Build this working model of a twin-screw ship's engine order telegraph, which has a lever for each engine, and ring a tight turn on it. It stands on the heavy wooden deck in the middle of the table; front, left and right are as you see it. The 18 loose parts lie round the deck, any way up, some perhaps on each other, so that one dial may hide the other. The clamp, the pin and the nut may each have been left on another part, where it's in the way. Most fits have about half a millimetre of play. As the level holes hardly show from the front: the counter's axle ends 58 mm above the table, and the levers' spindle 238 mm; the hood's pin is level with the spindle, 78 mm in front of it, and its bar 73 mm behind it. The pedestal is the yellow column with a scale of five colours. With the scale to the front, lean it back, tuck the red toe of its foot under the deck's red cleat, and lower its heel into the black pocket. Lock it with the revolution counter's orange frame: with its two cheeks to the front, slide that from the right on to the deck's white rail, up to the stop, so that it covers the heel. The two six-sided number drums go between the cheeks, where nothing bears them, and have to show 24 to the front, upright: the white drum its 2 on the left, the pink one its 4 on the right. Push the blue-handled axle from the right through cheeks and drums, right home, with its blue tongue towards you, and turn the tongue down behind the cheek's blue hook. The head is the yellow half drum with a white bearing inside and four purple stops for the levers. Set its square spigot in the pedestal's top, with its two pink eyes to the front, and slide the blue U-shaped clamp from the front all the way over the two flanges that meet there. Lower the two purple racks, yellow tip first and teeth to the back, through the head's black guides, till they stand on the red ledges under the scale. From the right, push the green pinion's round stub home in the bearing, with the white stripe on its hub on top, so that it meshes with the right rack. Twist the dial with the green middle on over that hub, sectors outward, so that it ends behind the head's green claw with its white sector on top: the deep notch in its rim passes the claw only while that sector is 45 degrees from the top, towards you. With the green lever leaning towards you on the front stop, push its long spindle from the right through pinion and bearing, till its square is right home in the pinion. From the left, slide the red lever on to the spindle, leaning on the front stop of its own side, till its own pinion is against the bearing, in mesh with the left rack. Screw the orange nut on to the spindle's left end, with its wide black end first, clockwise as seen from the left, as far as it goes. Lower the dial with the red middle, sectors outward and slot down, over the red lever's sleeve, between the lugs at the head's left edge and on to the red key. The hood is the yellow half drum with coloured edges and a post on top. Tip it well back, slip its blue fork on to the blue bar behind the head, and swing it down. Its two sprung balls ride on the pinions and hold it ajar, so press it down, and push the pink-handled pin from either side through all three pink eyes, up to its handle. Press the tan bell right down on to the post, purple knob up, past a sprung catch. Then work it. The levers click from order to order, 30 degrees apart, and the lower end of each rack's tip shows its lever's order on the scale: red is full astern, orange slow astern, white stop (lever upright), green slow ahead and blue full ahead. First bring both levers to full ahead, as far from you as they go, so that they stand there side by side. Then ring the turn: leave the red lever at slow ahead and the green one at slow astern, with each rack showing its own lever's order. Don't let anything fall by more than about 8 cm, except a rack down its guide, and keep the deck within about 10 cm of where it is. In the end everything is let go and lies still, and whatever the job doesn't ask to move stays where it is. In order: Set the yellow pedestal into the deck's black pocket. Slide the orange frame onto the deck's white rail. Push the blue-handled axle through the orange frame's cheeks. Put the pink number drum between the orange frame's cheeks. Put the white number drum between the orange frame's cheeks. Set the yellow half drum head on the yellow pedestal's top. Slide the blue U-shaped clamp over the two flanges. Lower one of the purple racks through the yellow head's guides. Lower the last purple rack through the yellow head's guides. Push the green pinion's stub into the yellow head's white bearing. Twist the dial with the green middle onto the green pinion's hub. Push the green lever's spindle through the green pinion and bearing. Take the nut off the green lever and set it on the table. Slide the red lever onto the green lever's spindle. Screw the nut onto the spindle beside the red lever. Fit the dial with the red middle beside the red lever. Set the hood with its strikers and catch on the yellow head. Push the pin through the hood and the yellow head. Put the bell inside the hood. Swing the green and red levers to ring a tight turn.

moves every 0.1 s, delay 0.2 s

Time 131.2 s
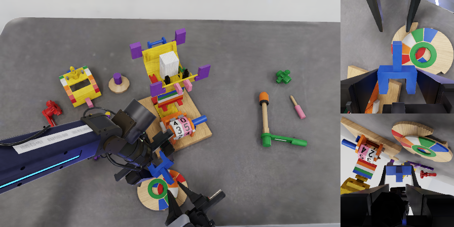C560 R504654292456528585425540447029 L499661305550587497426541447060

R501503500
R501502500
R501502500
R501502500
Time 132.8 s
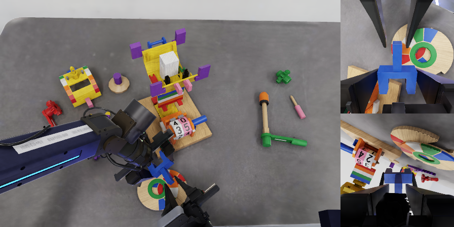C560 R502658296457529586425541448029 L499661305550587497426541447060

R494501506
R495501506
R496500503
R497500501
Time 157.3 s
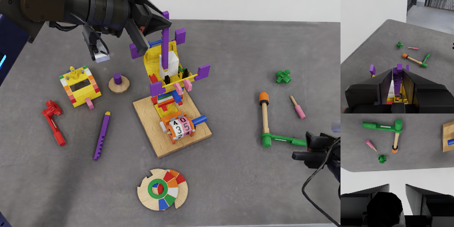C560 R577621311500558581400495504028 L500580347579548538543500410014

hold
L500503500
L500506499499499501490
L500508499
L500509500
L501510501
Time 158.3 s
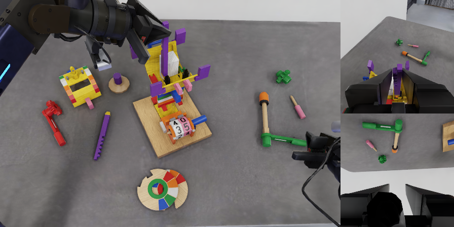C560 R577621311500558581400495504028 L500586347579549537544499410014

L500507500
L501507501
L501505501
L500503500
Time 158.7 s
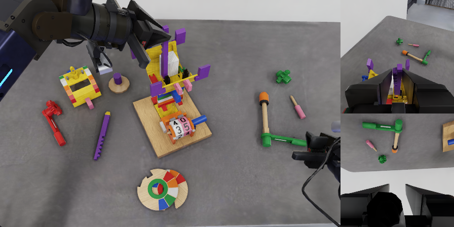C560 R577621311500558581400495504028 L500588347579549537544499410014

hold
hold
hold
hold
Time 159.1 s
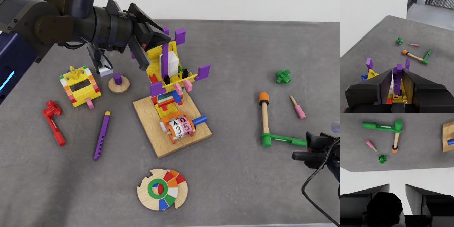C560 R577621311500558581400495504028 L500589347579549537544499410014

hold
L500510500
L500519501
L501525501
L501525501
L501521501
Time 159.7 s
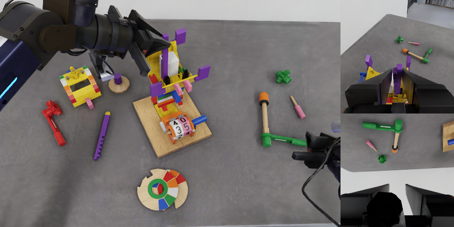C560 R577621311500558581400495504028 L500594347578550538544499410014

L501517501
L501513501
L500507500
L500505500
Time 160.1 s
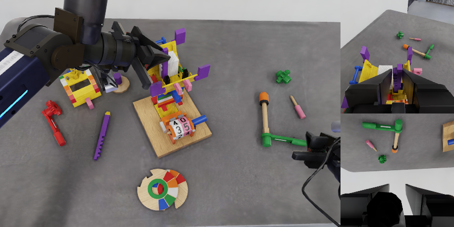C560 R577621311500558581400495504028 L500602347578550538544499410014

L500505500
L501507501
L500507501
L500506500
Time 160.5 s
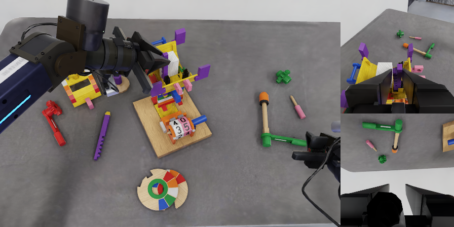C560 R577621311500558581400495504028 L500605347578550538544499410014

L500506500
L500503500
hold
hold
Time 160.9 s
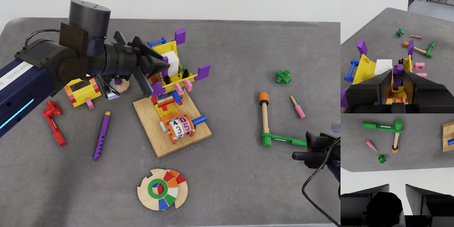C560 R577621311500558581400495504028 L500608347578550538544499410014

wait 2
L500500500500501499518
L500500500500501500518
L500500500500500500514
hold
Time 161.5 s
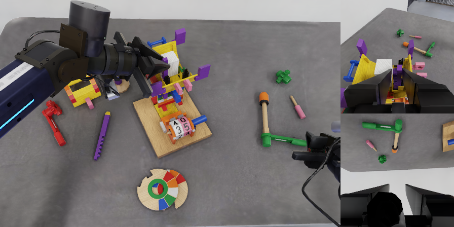C560 R577621311500558581400495504028 L500608347579549537544499410022

hold
hold
hold
L493496497
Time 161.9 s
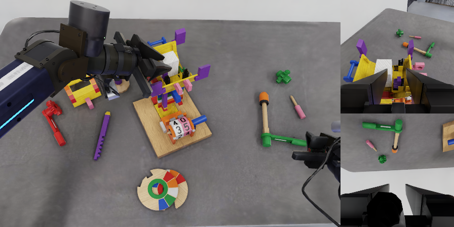C560 R577621311500558581400495504028 L500608347579549537544499410030

L486492494
L481489491
L481490490
L489496492
L496500496
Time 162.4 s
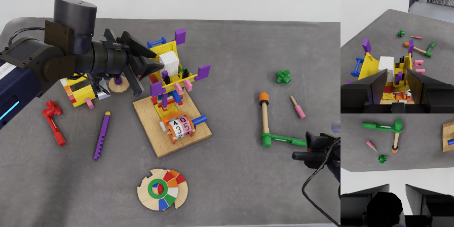C560 R577621311500558581400495504028 L495604345578549539545499411030

L490505494505503505500
L481506490511503509500
L480510491514505513500
L485512494516506515500
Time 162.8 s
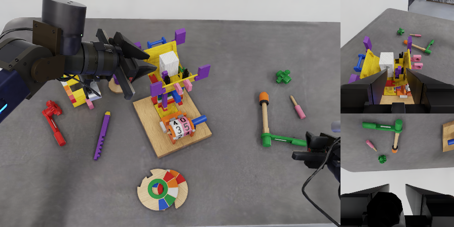C560 R577621311500558581400495504028 L491604342577550539543504410030

L488517495515506516500
L488517495515506516500
L489515495515508515500
L489515495515508516500
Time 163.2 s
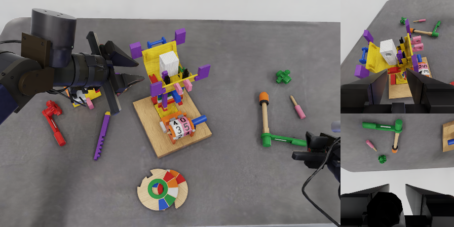C560 R577621311500558581400495504028 L485608340571555544534527410030

L490515495514508516500
L490515496514508516500
L490516495514509517500
L489516495514509517500
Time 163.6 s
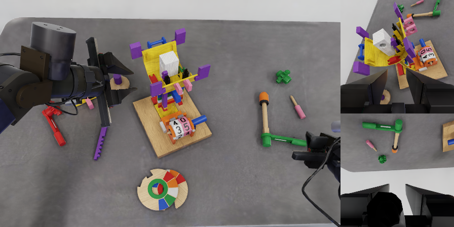C560 R577621311500558581400495504028 L482613337565560546519546413030

L489515496514510517500
L489514496513510517500
L490514496513510517500
L489514496513510517500
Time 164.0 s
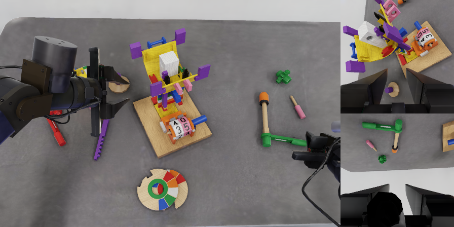C560 R577621311500558581400495504028 L478619335559565548501559419030

L489515496512510517500
L489514496512510518500
L489514496511511518500
L488514496511511518500
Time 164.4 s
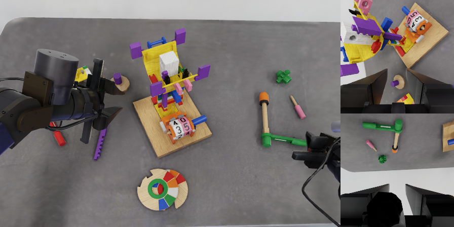C560 R577621311500558581400495504028 L474625332551570551476568431030

L488515495511511518500
L488514495510512518500
L488513496510512518500
L488514496509512518500
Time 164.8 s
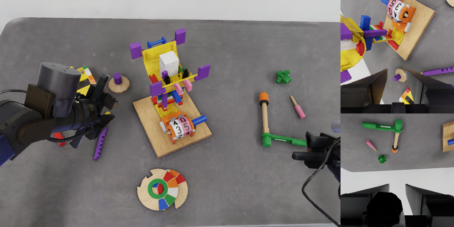C560 R577621311500558581400495504028 L470631330543574552453568443030

L488515496509512518500
L488514496509512518500
L487514496508512519500
L487514496508512519500
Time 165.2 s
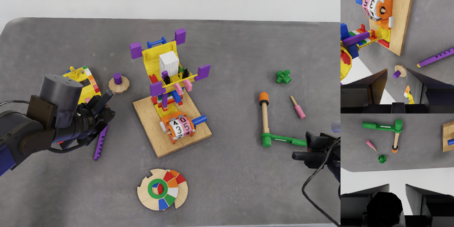C560 R577621311500558581400495504028 L467636328536577553435561456030

L487515495507513518500
L487515495507513518500
L487516496506513518500
L487516496506513519500
